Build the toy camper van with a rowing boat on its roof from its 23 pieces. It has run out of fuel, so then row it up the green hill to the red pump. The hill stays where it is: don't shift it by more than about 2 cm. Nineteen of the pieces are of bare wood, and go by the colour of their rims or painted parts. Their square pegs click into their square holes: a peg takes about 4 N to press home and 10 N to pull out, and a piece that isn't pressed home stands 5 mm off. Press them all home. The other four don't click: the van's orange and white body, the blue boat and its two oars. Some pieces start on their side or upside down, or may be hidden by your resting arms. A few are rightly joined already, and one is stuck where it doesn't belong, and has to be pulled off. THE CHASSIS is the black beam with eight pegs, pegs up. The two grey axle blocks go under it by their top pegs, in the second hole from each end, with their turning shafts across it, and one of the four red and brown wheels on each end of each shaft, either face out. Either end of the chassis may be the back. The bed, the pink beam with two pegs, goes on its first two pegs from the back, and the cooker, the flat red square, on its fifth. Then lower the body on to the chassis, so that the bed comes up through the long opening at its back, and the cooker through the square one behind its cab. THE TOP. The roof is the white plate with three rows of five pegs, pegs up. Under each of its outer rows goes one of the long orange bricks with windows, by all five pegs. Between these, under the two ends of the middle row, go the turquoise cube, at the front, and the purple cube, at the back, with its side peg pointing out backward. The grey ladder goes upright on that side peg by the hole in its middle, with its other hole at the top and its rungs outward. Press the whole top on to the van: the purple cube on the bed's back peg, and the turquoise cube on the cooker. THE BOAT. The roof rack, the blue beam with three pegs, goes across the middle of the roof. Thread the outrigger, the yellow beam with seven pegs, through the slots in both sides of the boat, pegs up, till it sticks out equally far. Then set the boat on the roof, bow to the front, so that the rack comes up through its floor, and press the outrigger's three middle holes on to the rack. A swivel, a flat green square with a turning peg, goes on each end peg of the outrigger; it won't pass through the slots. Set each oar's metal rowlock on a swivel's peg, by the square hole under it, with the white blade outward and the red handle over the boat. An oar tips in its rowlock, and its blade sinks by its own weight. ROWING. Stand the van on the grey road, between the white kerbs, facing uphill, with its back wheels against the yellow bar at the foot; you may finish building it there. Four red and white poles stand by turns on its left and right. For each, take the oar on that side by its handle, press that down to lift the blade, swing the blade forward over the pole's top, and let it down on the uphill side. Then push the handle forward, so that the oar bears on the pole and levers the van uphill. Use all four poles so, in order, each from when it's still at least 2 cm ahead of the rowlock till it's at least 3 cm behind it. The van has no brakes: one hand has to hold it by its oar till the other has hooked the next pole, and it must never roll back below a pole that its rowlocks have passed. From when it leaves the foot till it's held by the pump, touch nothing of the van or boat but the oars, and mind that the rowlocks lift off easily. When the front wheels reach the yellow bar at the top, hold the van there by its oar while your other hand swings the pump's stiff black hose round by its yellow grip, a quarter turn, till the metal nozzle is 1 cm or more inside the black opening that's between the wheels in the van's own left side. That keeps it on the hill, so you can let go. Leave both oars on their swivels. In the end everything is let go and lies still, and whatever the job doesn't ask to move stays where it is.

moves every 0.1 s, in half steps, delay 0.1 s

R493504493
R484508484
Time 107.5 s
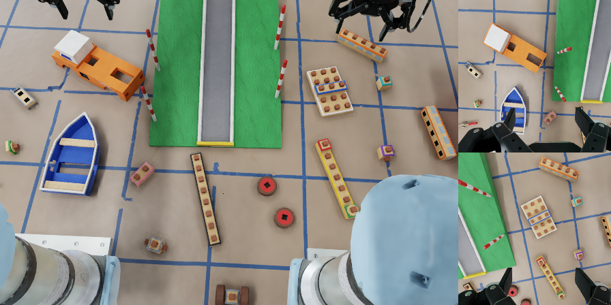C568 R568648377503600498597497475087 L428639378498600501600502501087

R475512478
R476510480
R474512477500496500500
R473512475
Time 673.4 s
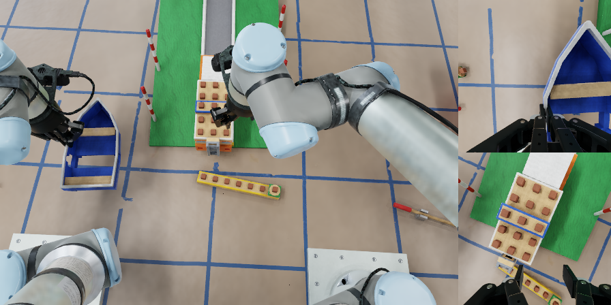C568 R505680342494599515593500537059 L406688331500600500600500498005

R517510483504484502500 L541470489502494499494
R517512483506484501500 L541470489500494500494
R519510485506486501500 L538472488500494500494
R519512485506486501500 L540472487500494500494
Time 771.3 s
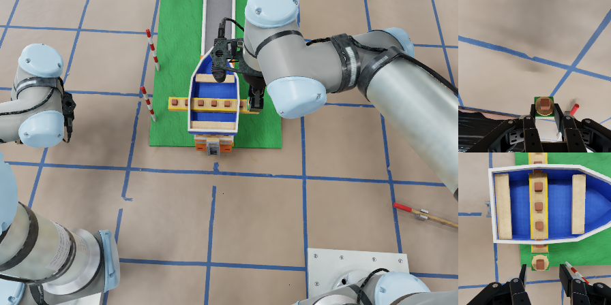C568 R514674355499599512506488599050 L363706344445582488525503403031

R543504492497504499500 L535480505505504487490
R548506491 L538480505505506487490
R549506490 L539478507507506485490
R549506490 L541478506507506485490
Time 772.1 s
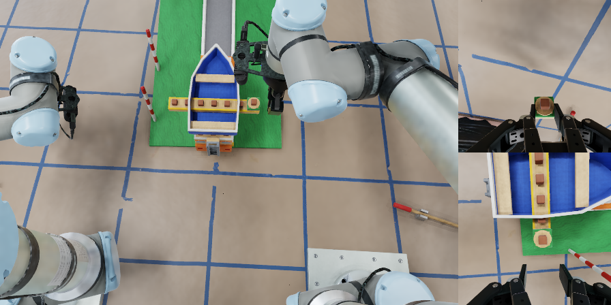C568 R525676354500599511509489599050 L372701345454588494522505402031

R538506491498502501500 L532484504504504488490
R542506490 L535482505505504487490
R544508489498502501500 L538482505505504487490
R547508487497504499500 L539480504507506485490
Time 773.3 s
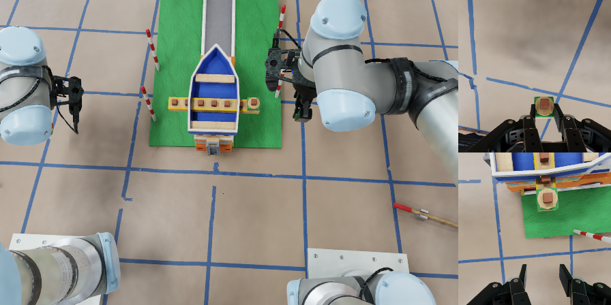C568 R540678350500600510511490599050 L384696346469595501517507402031

R546510485 L539482504505504487490
R547510484498504501500 L539482504504506485490
R547510484 L539482504504506485490
R547510484 L539482504506506484490
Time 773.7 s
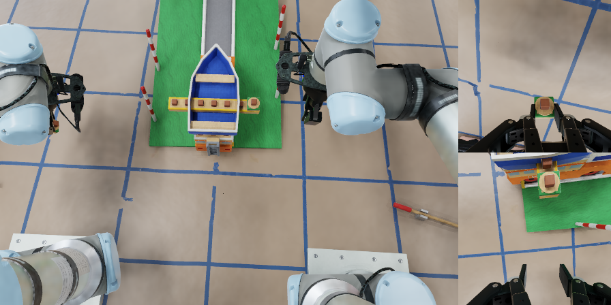C568 R545679349500600509513491599050 L389694347475597503516508402031

R535508488 L531486506504504488490
R534508486499502498500 L531486506504504488490
R536508485 L531486506504504488490
R540510484499504498500 L532484504505504487490
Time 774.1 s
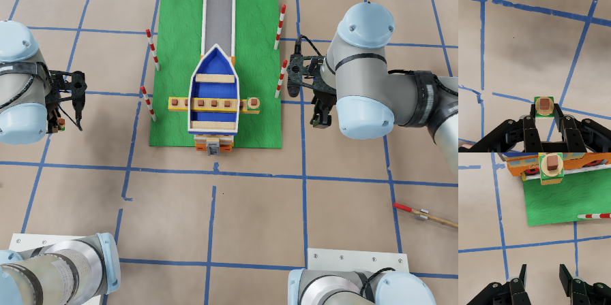C568 R550680348500600509514491599050 L393692347480598505515508401031

R543510482 L537484504505504487490
R545512481 L537482504504504485490
R545512481498504501500 L538482505504504485490
R546512482 L539482504504506485490
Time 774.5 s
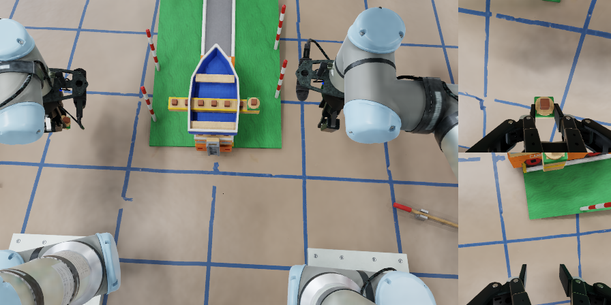C568 R555681346501600508515492599050 L397691347486599507513509401031

R546512482 L538482505504506485490
R536508485 L529486504504504488490
R535508483498502501500 L529486504504504488490
R535510483 L529486504504504488490
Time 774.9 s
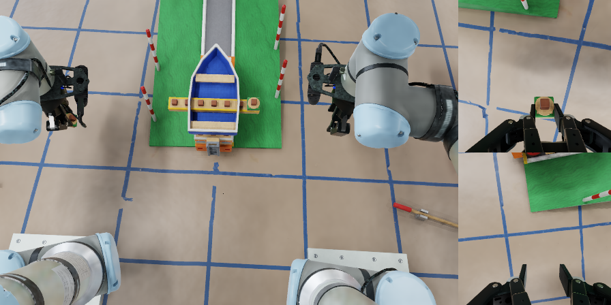C568 R560682344500600508516492598050 L401689348492599509512510401031

R538510481497504499500 L534486503504504488490
R540512480 L537484504504504485490
R541512479 L538484505504504485490
R543512478 L539484504504506485490
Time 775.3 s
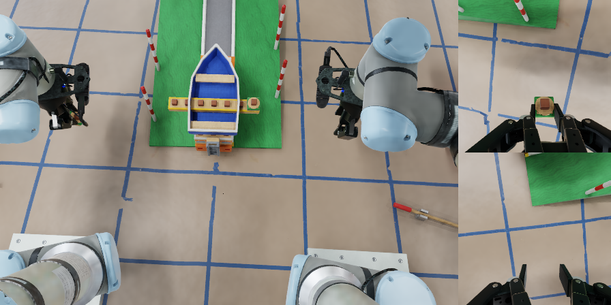C568 R565683342500600507517493598050 L405688348498599510511510401031

R546512478500504500500 L538484505504506485490
R546512478 L538484505504506485490
R535510483 L529486504504504488490
R533510482498504501500 L529486504504504488490
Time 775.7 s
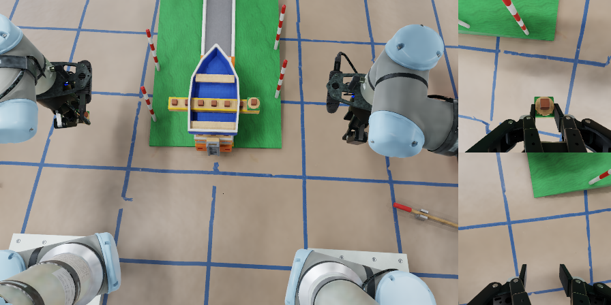C568 R570685340501600507519493598050 L410686349504599512509511401031

R533512482 L531486503503504486490
R537512479 L534486503503504486490
R538514478 L537484504503504486490
R540514477497502499500 L538484505503504486490
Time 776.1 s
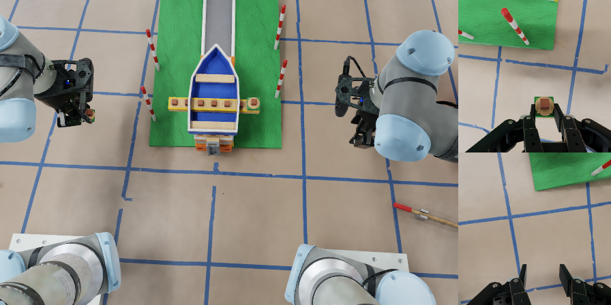C568 R574686338500600506520494598050 L414685349510599512508512401031

R542514476 L538484505504504485490
R542514476497504499500 L541484506503504483490
R543514475 L539484504503506483490
R532510480 L531488503503504486490
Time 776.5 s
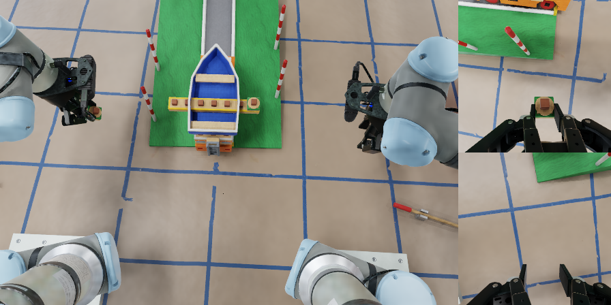C568 R579687335500600505521495598050 L418683350516598513508512401031

R531510478 L531488503502504489490
R533512477500502500500 L532488504502504489490
R534512476500504500500 L535486505503504486490
R538514474 L538486505503506486490
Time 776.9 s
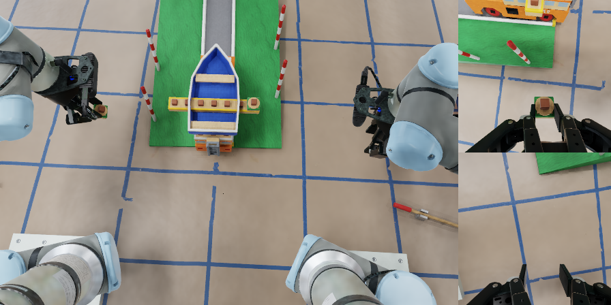C568 R584689333501600505522495597050 L422682350522597514507512401031

R539514475 L539484504501506484490
R541514474498504501500 L539484504503506483490
R541514474 L541486503503506483490
R539514473 L542486505503504483490
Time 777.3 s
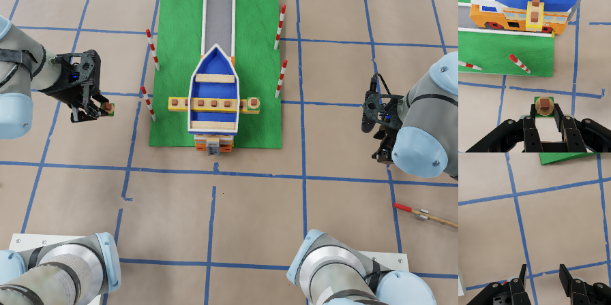C568 R588690330501600505523495597050 L427680350528595514505513401031

R531512478 L532488504502504489490
R530512477 L532488504502504489490
R530512477497502499500 L534488503501504487490
R532514476 L537488504501504487490
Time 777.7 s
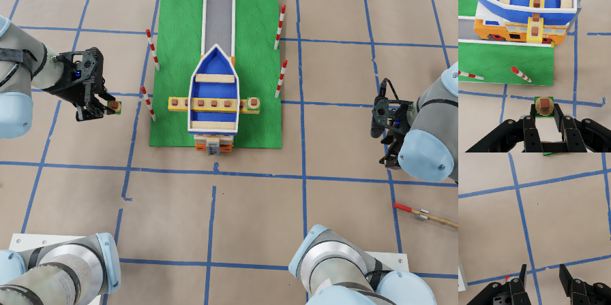C568 R593692327500600504524496597050 L431679351534593514504514401031

R535514473497504499500 L539488504501504484490
R535516470 L542488505501504484490
R537516469 L542488505501506484490
R538516471 L542488505501506484490
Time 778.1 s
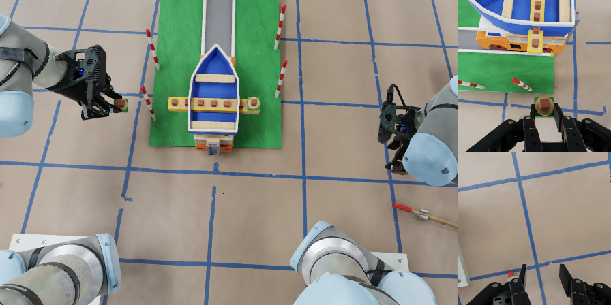C568 R597693324500600503525497597050 L435677351539591514504514401031

R538516471500504500500 L542486505501506484490
R530512477 L534490503501504487490
R530512477 L534490503501504487490
R529514475 L535490505501504487490
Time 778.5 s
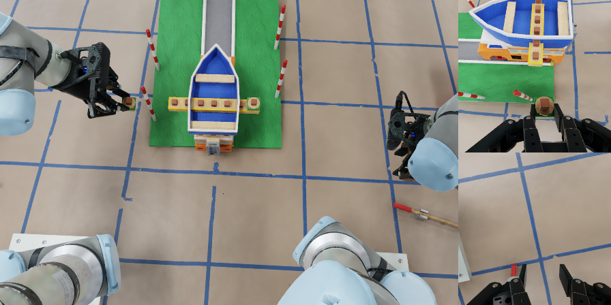C568 R601695321501600503527497596050 L440676352545588514502514401031

R531514474500502500500 L538490505503504486490
R531516471 L542490505501506484490
R533516470498504501500 L542488505501506484490
R534518469 L545488505501506484490
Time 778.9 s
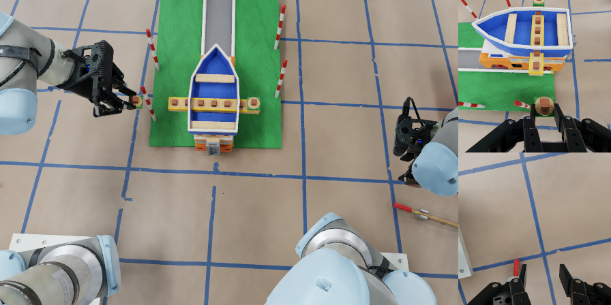C568 R605696318500600503528497596050 L444675352550586513502514401031

R534518469 L545488505501506484490
R536518468 L545488505501504484490
R527514476 L535492505501504487490
R526514475499502498500 L532492504501504487490
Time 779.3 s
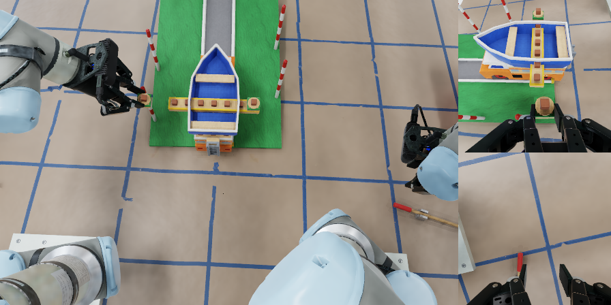C568 R609698315500600502529498596050 L450674353556582512500514401031

R526514475 L532494504501504487490
R528516471497504499500 L535494505501504487490
R530518469 L536494507501504487490
R532518468 L538496505501504487490
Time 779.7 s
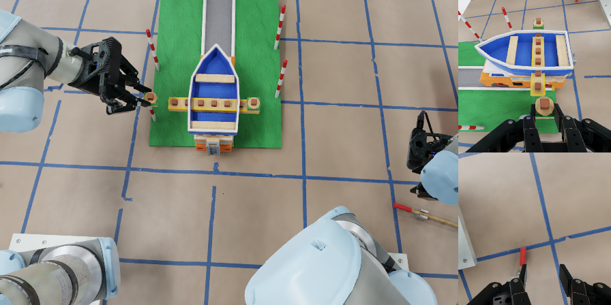C568 R613700312500600501530498596050 L453673353560579511500515401031

R532520468 L538496505501504487490
R532520466 L538496505501504487490
R532520466500502500500 L539496504500504486490
R525516473 L531498503499504488490
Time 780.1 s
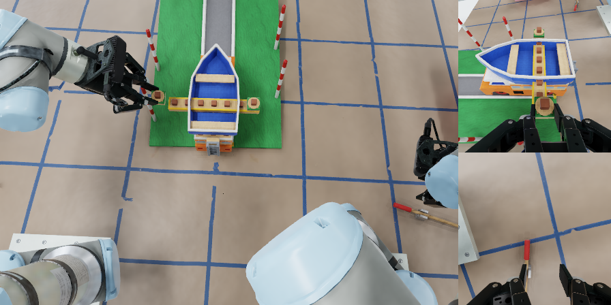C568 R616702308500600501531499595050 L458672354565576511499515401031

R522516475 L527500503500502490490
R520516476500502500500 L521504502500502493490
R520516476 L519506504501502494490
R520518476498502501500 L517508503
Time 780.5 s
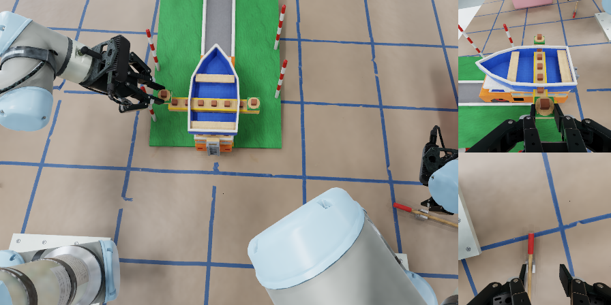C568 R620704305500600501531499595050 L461672354568573510498515401031

R518518477 L517508503499502496490
R517516479 L516506501
R515516480 L514506503
R512514482500502500500 L513506501499502496490
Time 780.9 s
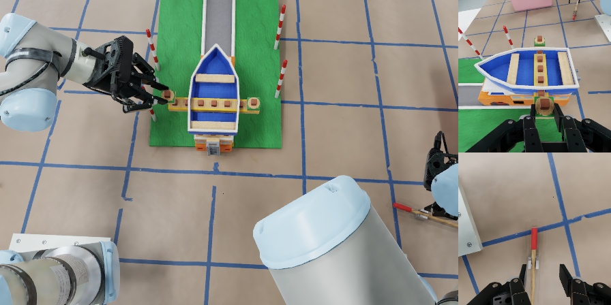C568 R622706302500600500532500595050 L463673355569572509498515401031

R510514483 L511506502
R510512486 L511506502
R508510487 L510504500
R508508490 L508504502
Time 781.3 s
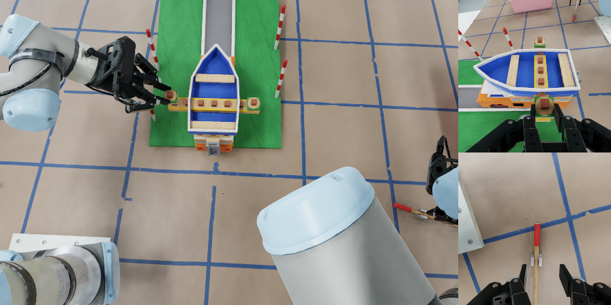C568 R624707300500600500533500595050 L464674355570571509498515401031

R506510491 L506504501
R504510492 L503506501
R503510493 L503508501
R503510493 L503508501
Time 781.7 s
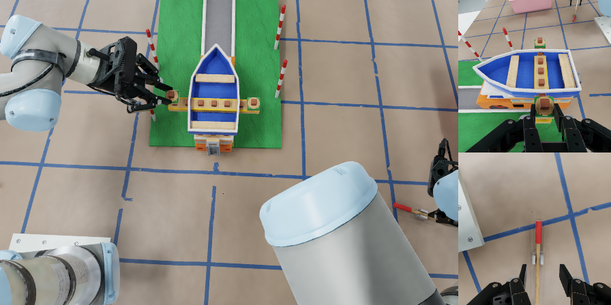C568 R625708299500600500533500595050 L465674355570571509497515401031

R501510494 L503508501
R501510494 L503508501
R501510494 L500508500
R501510494 L500508500
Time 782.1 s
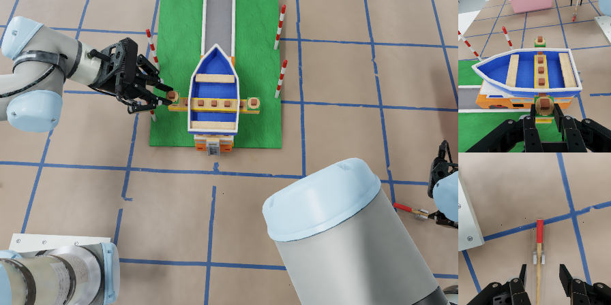C568 R625709299500600500533500595050 L465675356570571509497515401031

R502510496 L500508500
R502508496 L501508502
R502508496498502501500 L501508502
R502508496 L501508502
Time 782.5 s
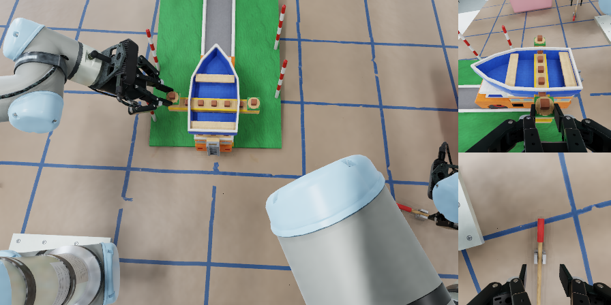C568 R625710298500600500533500595050 L465676356570571509497515401031

R501508494 L501506502
R501508494 L502506499
R501508494 L502506499
R499506496 L502504499
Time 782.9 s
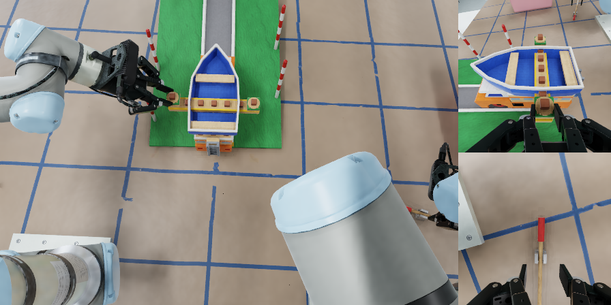C568 R626710298500600500533500594050 L465677356570571509497515401031

R499506498
R499504498
hold
hold
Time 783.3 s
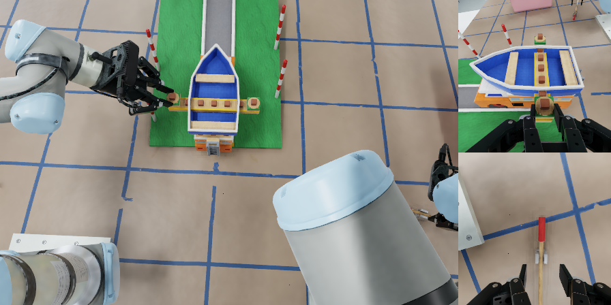C568 R626711297500600500533500594050 L465677356570571509497515401031

hold
L500502500
L500504500
L498506501
L498506501
L499506503
L499506503
L499506503
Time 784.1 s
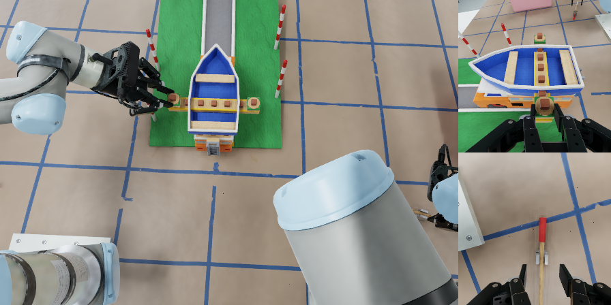C568 R626711297500600500534500594050 L465678356570570509497515401031

L498506501
L500506500
L500506500
L500506500
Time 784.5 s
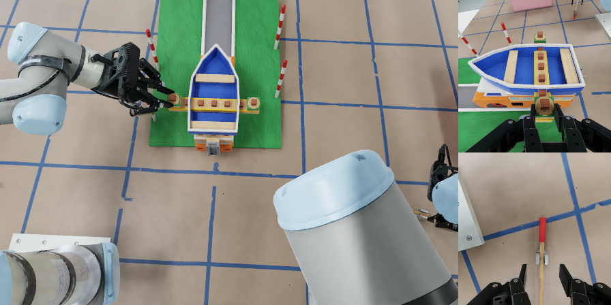C568 R626711297500600500533500594050 L465679356570570509497515401031

L500506500
L498504501
L498504501
hold
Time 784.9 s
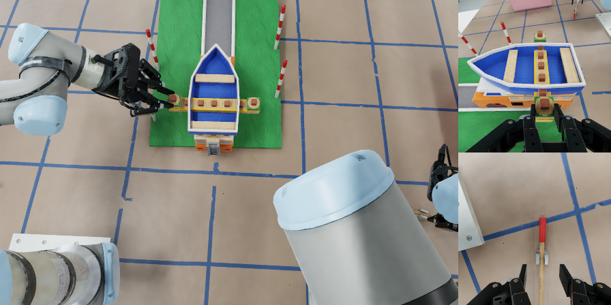C568 R626711297500600500533500594050 L465680356570570509497515401031

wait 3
L500502500
L500504500
L500506500
L499506503
L500506500
L500506500
L500508500
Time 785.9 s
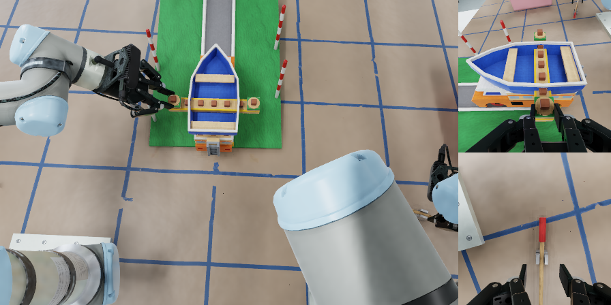C568 R626711297500600500533500594050 L465680356570570509497515401031

L500506500
L500508500
L500508500
L498506501
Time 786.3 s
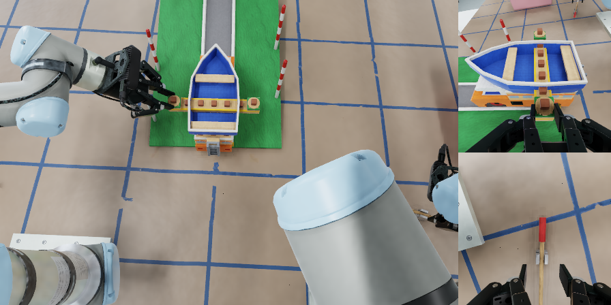C568 R626711297500600500533500594050 L465681356570570509497515401031

L500506500
L500504500
hold
hold
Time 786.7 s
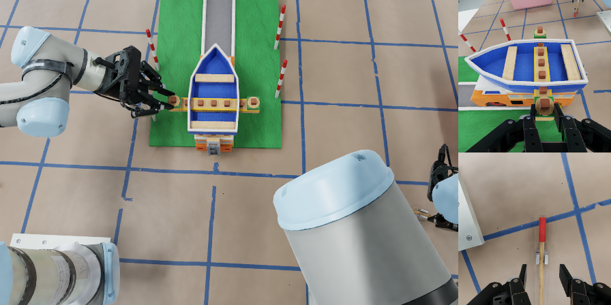C568 R626711297500600500533500594050 L465682357570570509497515401031

hold
L499502498499500498523
L499502498499500498523
L501502497499500498523
L502502499499500498523
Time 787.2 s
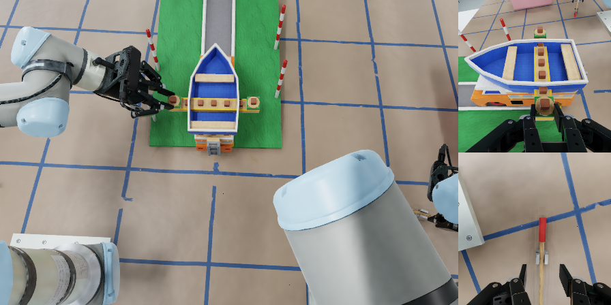C568 R626711297500600500533500594050 L465682357571570509497515401031

L502500499500500500522
L500500500500500500507
hold
hold
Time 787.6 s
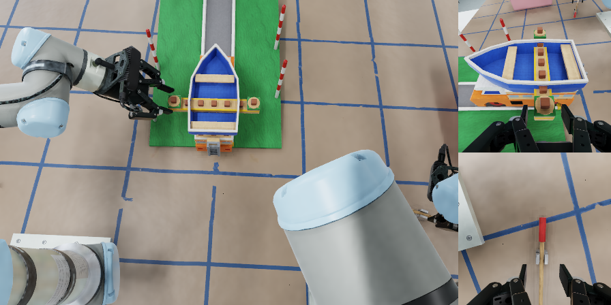C568 R626711297500600500533500594050 L465682356571570508497515401053

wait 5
L492490498
L483482497
L482480498
L477474499
L473470499
L470468499
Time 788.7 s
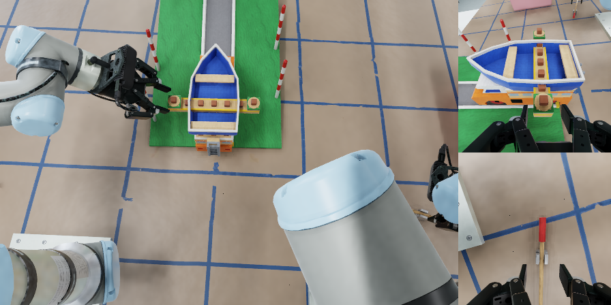C568 R626711297500600500533500594050 L463680356571570508497514401053

L472470498
L472470498
L472468498
L477476499
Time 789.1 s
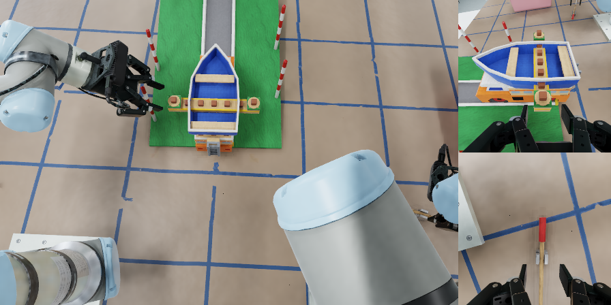C568 R626711297500600500533500594050 L460677355571570508497514401053

L483482500
L490488500
L496492501
L498496501
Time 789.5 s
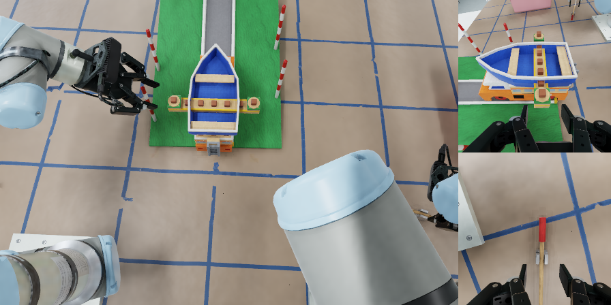C568 R626711297500600500533500594050 L457675355571570508497514401053

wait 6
R500510500
R500520500
R500526500
R498532501
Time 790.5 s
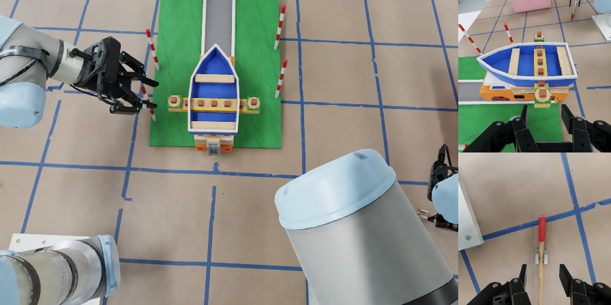C568 R626712297500600500533500594050 L457674355571570509497515401053

R497534499
R497532499
R497532499
R497530499
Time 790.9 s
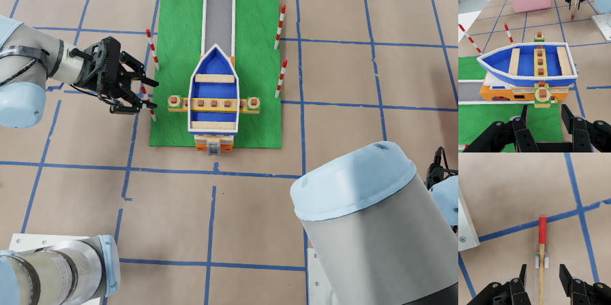C568 R626715297500600500534500594050 L457674355571570509497515401053

R497526499
R497524499
R498522501
R500520500
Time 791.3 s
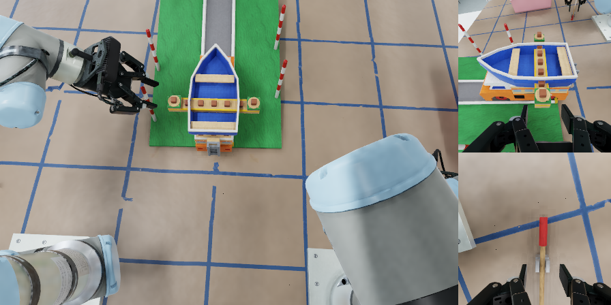C568 R626719297500600500534500594050 L457674355571570509497515401053

R500518500
R499516498
R497514499
R497514499
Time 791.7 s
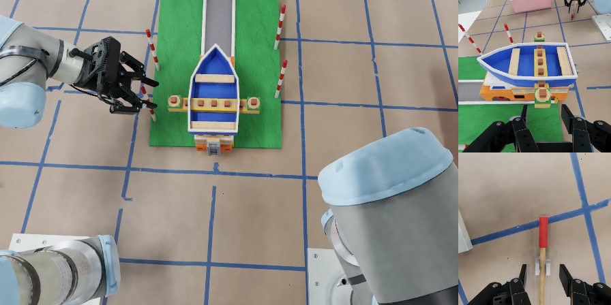C568 R626721298500600500534500594050 L457674355571570509497515401053

R497512499
R497512499
R497510499
R497510499
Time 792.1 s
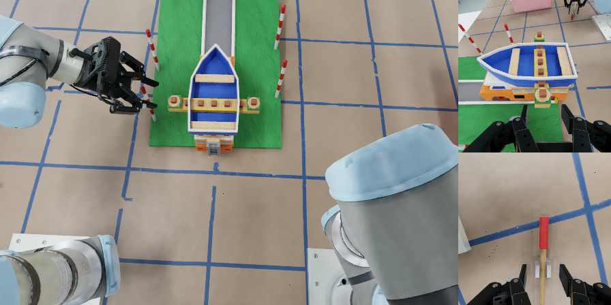C568 R626722297500600500534500594050 L457674355571570509497515401053

R497510499
R499510498
R499510498
R499510498
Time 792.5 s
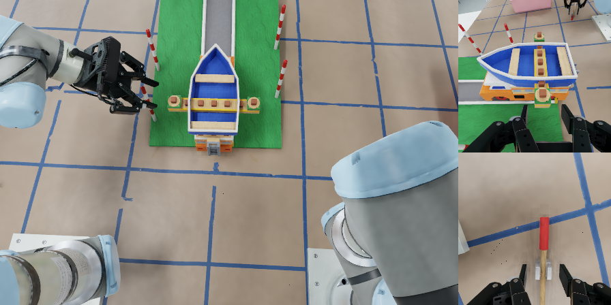C568 R626723297500600500534500594050 L457674355571570509497515401053

R499510498
R499510498
R497510499
R497508499500500500460
